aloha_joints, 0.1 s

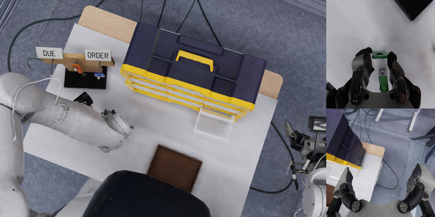R joints -96 -46 102 -118 -42 -4 49, 459 -337 321, 80 23 -56, 28 -96 0, 120. L joints 19 -60 35 -94 -119 22 65, 290 253 48, 19 37 -91, 89 -46 0, 31. Camera 204 -8 1376, 14 5 -99, 36 -93 0
[0.338, -1.049, 0.615, -1.639, -2.079, 0.376, 1.133, 0.26, -1.679, -0.796, 1.788, -2.067, -0.740, -0.073, 0.847, 1.00]

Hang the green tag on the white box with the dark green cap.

[0.363, -1.079, 0.606, -1.599, -2.095, 0.368, 1.132, 0.00, -1.679, -0.796, 1.788, -2.067, -0.740, -0.073, 0.847, 1.00]
